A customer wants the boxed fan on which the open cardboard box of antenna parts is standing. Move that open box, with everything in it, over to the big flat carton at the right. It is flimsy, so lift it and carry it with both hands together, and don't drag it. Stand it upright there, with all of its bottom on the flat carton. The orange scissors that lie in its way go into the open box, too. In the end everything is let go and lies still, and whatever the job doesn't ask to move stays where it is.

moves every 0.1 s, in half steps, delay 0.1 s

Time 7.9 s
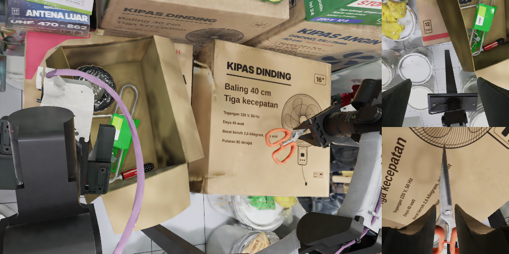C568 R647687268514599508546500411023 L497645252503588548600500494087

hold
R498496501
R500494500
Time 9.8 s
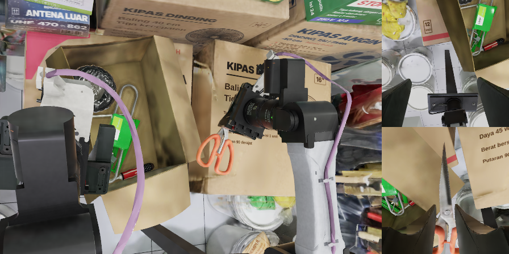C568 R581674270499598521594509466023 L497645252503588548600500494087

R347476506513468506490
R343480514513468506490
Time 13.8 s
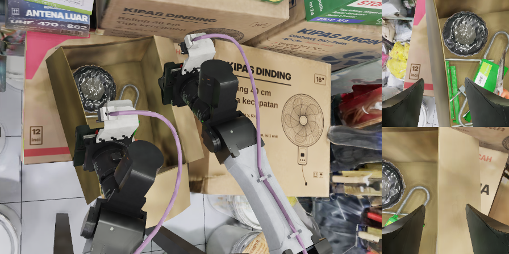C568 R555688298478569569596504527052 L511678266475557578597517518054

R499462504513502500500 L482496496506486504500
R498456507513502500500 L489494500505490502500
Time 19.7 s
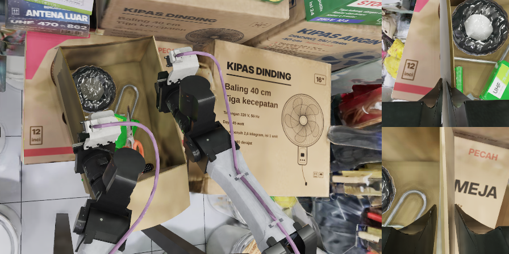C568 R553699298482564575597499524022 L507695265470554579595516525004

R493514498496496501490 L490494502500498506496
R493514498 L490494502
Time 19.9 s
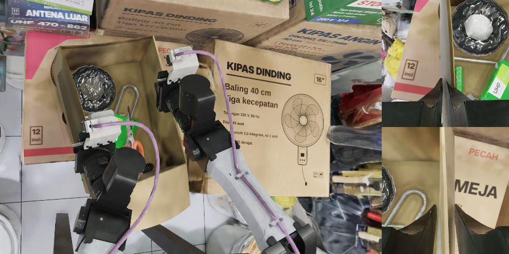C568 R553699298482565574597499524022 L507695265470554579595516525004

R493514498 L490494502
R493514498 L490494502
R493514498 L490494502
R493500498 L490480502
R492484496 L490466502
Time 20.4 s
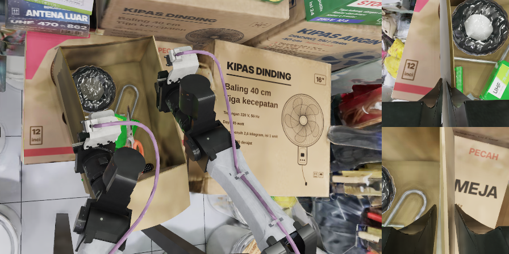C568 R553699298482565574597499524022 L507695265470554579595516525004

R492468496 L492452501
R496454499499498498490 L494440502504498501496
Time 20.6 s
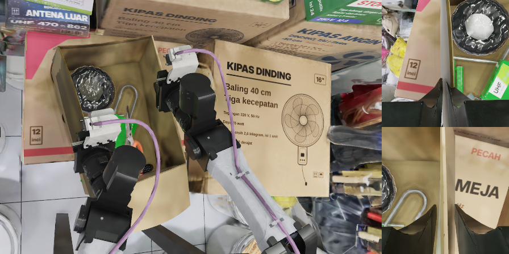C568 R552699297480566573597501526022 L506694265469556577595518525004

R499428503502500495490 L497424503507500495496
R500402506505502492490 L498410507510500492496
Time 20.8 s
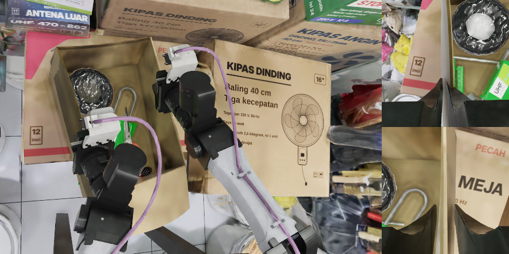C568 R551698296479569569596503527022 L505692264468558575595521525004

R503374514512504487490 L500396513512500487496
R508350523518504485490 L504384518517500483496
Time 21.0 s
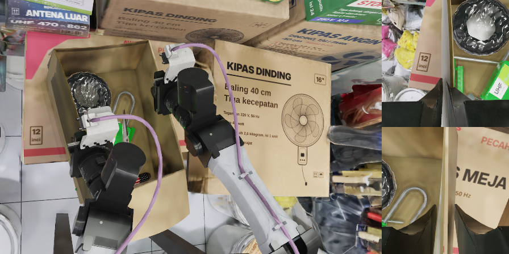C568 R550696294478573564596503528022 L504688262467561572594522525004

R509336526522506486490 L508380516519500482496
R511336524524506483490 L510384516519502481496
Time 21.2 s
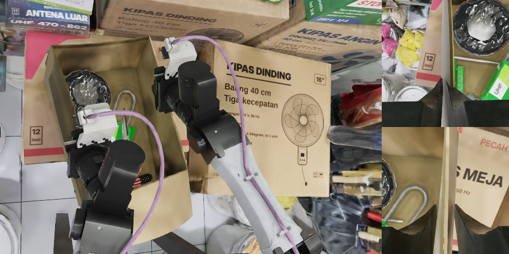C568 R549688294479575563596502529022 L502681262468562572595521525004

R514348521524506483490 L511396513518502479496
R516360520522506484490 L515408512516502479496
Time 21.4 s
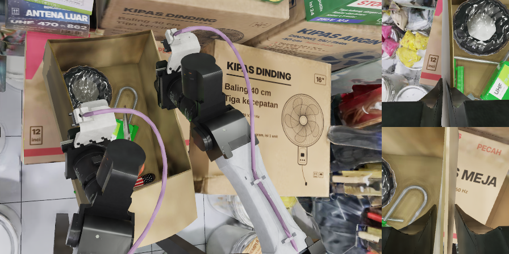C568 R547680294480575563595500530022 L501674262468562572595518526004

R519420519523506487490 L519462510515504482496
R521474518524508489490 L521514512515504484496
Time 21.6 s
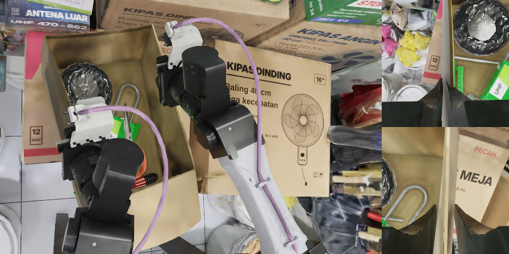C568 R546674295481576563595499530022 L501669262469562572595517526004

R527490511519508489490 L524526508512504485496
R535482498512510487490 L529518498507506485496
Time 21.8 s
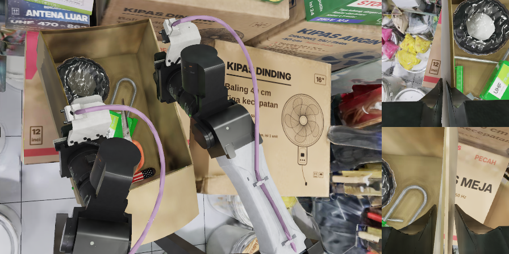C568 R545675296480574565595498531022 L500671264468560573595516528004

R535456502517510488490 L529494502512506485496
R534448507519510489490 L527488505512504485496
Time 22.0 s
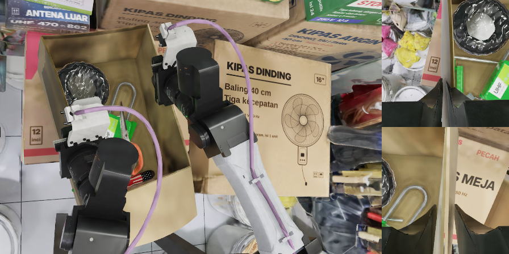C568 R545678296481575563595498531022 L500673263469561572595516527004

R534448507519510489490 L527488505512504485496
R534448505519510489490 L527486505512504485496
R534448505519510489490 L527486505512504485496
R534448505519510489490 L527486505514504484496
R534448507519510489490 L527486505514506484496
R534448507519510489490 L527488505512506485496
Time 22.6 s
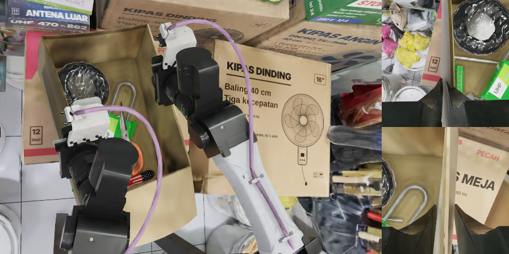C568 R545678296481575563595498531022 L500673263469561572595516527004

R534446507519510489490 L530486506514506484496
R534446507519510489490 L530484506514506484496
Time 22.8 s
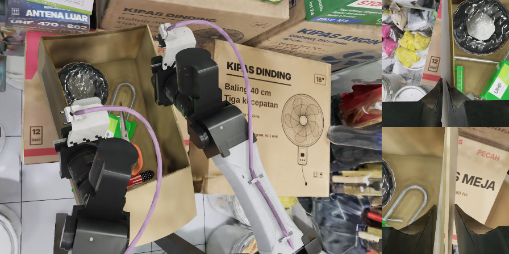C568 R545679296481575563595498531022 L500674263469562572595517527004

R534446507519510489490 L530484506514506484496
R500500500500500500490 L500500500500500500496
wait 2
R510490503 L506496504
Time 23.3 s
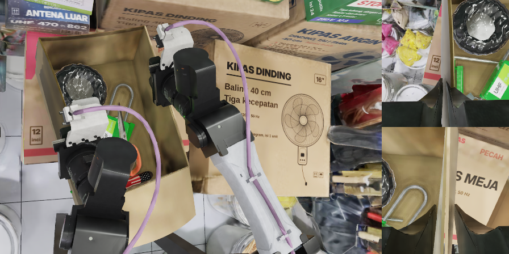C568 R544680295479576562595500532022 L499674262467562571594518527004

R515482505507504495490 L511492507505502496496
R515480505507504495490 L511492507505502496496
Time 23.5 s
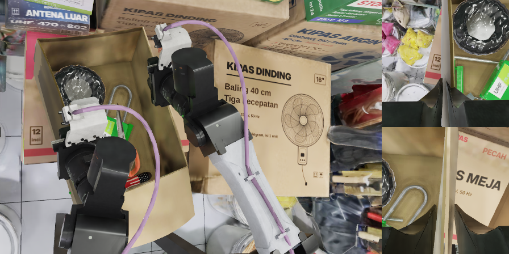C568 R544681295479576561595500532022 L499675262467563571594519528004

R515480505507504495490 L511492507505502496496
R530454500516508492490 L523480498511504490496
R544426493523514487490 L535468492517504483496
R580410486526516484490 L569462490520508480496
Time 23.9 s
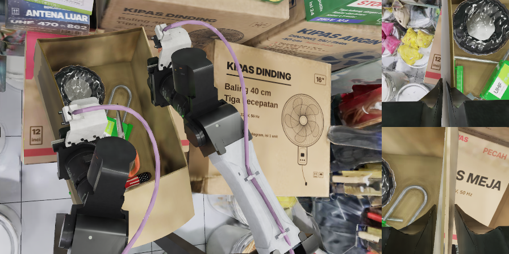C568 R544681295479576561595500532022 L499675262467563570594519527004

R616394486530520483490 L598456495526510478496
R643406489526520484490 L624464507522512477496
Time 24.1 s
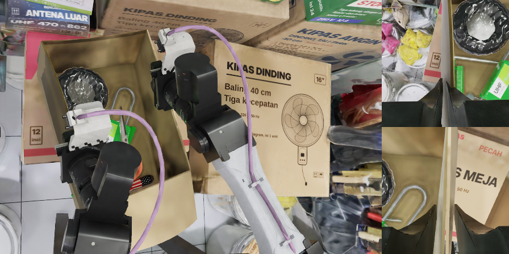C568 R545680293480576562595499531022 L500674261468562571595518527004

R654426491521522488490 L635476515516514479496
R656444495518520491490 L639480520511514483496
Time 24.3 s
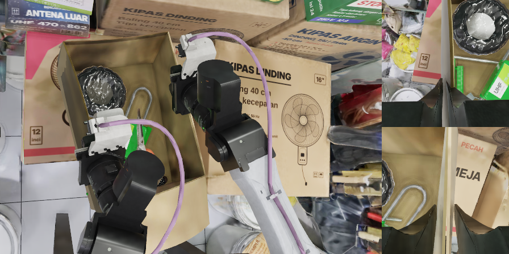C568 R554675292485574566596494528022 L508672260471559575596515524004

R654454496517520494490 L639486520507514485496
R649456495515518495490 L636486517507512485496
